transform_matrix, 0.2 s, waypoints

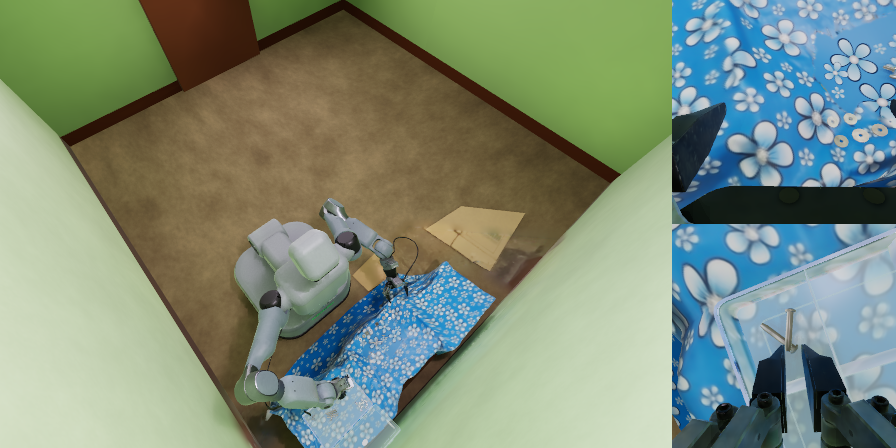R 410 -170 69, 9 33 -94, 96 -28 0, 12. L 295 320 108, 77 -26 -59, -29 -96 4, 101. Camera 440 -253 1860, -36 31 -88, 66 76 0
right matrix: 0.264 0.960 0.091 0.410 0.902 -0.279 0.329 -0.170 0.341 -0.005 -0.940 0.069; gripper: 0.012
left matrix: 0.575 -0.286 0.767 0.295 -0.135 -0.957 -0.256 0.320 0.807 0.043 -0.589 0.108; gripper: 0.101

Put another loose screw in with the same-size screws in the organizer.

right matrix: 0.276 0.956 0.102 0.410 0.898 -0.294 0.326 -0.162 0.342 0.002 -0.940 0.100
